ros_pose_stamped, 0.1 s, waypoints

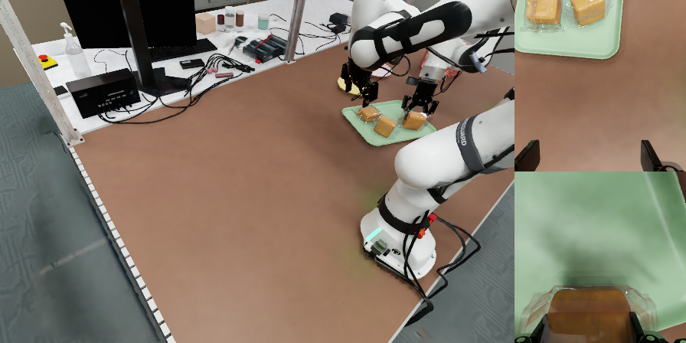R 244 -71 48, -26 30 -92, -75 -66 -1, 69. L 338 351 253, -7 -30 -95, -97 25 0, 89. Camera -44 1165 767, 47 -48 -75, -63 -77 10
right_pose: {position: {x: 0.2441, y: -0.0708, z: 0.0481}, orientation: {x: -0.892, y: 0.402, z: 0.186, w: 0.087}}
right_gripper: {position: 0.0689}
left_pose: {position: {x: 0.3383, y: 0.3506, z: 0.2533}, orientation: {x: 0.606, y: -0.780, z: 0.098, w: 0.124}}
left_gripper: {position: 0.0888}

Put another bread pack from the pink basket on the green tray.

right_pose: {position: {x: 0.2447, y: -0.0702, z: 0.0456}, orientation: {x: -0.891, y: 0.406, z: 0.184, w: 0.087}}
right_gripper: {position: 0.0698}
left_pose: {position: {x: 0.3380, y: 0.3503, z: 0.2528}, orientation: {x: 0.605, y: -0.781, z: 0.097, w: 0.122}}
